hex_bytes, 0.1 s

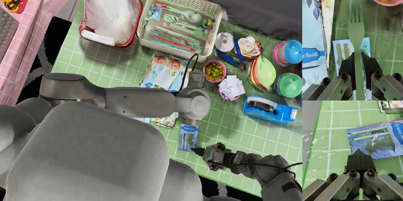R 140 1486 65, -70 67 26, 34 0 94, 0. L 150 1465 235, 12 98 17, 98 -9 -16, 9. Camera 1495, 0 99 15, 100 0 0

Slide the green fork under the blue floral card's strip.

800800800800800800FFF7E9808826800800800FFF
